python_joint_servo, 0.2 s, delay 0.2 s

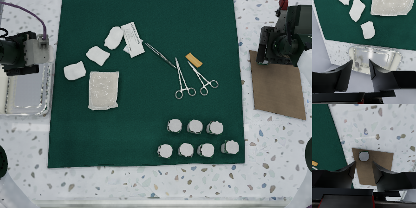R joints -3 128 101 -36 2 2, 507 -331 46, 46 -6 -89, -10 -99 1, 54. L joints 13 126 116 -70 26 101, 473 377 125, 27 -38 -88, -96 -6 -27, 52. Camera 160 8 843, 24 2 -97, 0 -100 -2
right.servo_j([-0.046, 2.237, 1.764, -0.631, 0.041, 0.036])
right.gripper.move(0.054)
left.servo_j([0.233, 2.194, 2.020, -1.225, 0.447, 1.762])
left.gripper.move(0.052)

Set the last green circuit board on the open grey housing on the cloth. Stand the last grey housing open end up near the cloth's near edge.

right.servo_j([-0.046, 2.246, 1.786, -0.617, 0.027, 0.032])
left.servo_j([0.323, 2.583, 2.548, -1.393, 0.344, 1.826])
left.gripper.move(0.051)
